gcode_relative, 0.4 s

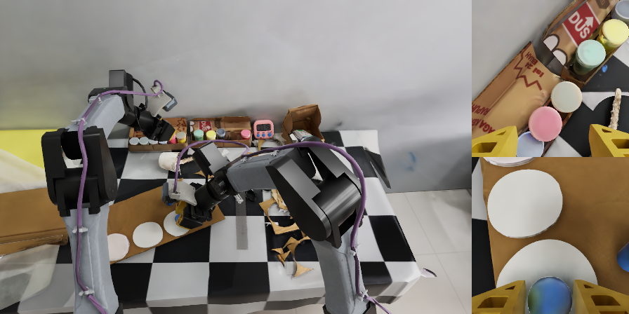R 294 117 33, -9 73 -68, 99 10 -2, 27. L 564 162 95, 41 -52 -75, -77 -63 2, 45. Camera -110 2 723, 66 -5 -75, -7 -100 0

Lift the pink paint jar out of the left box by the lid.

T1 G91 G1 X0.6 Y-0.2 Z1.9 A0.4 B0.2 C0.0 S38.1
T2 G91 G1 X1.0 Y-1.2 Z1.6 A0.1 B-0.1 C-0.1 S46.3
